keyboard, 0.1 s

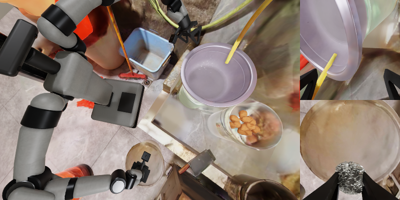R -133 703 -259, 0 100 0, 91 1 -41, 28. L 181 511 463, 52 77 -37, -42 60 68, 89. Camera 1063, -12 97 23, 99 12 0

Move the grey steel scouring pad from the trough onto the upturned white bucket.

R> f20 s10 l1 x8
